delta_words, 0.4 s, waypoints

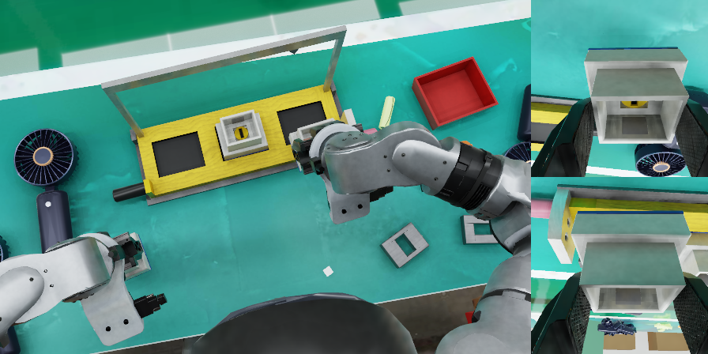R 72 635 213, -13 89 44, -95 1 -30, 50. L -192 648 54, -6 99 15, -92 0 -39, 49. Camera 731, 0 97 25, 100 0 0

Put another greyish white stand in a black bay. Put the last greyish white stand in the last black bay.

R left 12 down 2 away 56 tipnear 3 cw 3 close 42 L up 2 away 4 tipaway 0 close 41
